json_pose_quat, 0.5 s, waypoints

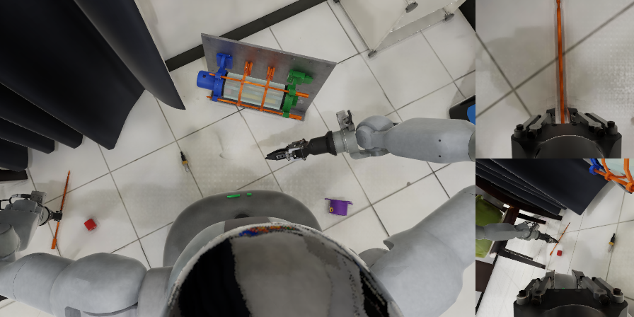R 293 -87 362, -9 93 -37, 46 -29 -84, 26. L 167 733 13, 1 19 -98, -16 -97 -19, 18. Camera 123 19 1268, 18 -1 -98, -6 -100 0
{"right": {"position": [0.293, -0.087, 0.362], "rotation": [0.554, -0.797, -0.219, -0.098], "gripper": 0.026}, "left": {"position": [0.167, 0.733, 0.013], "rotation": [0.096, -0.992, 0.081, 0.001], "gripper": 0.018}}

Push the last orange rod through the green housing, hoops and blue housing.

{"right": {"position": [0.293, -0.086, 0.362], "rotation": [0.554, -0.797, -0.218, -0.098], "gripper": 0.028}, "left": {"position": [0.166, 0.731, 0.010], "rotation": [0.101, -0.992, 0.082, -0.001]}}
